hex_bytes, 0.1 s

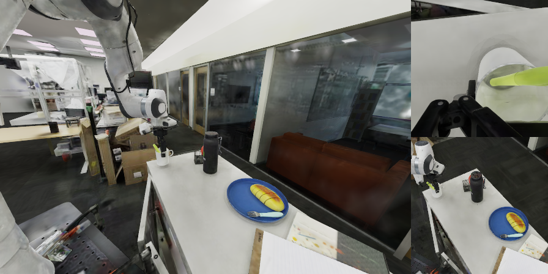R -232 363 737, 1 100 0, -42 0 91, 73. Camera 446, 1 32 95, 100 -4 0

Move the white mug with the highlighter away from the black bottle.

7FF800824800800800A2F
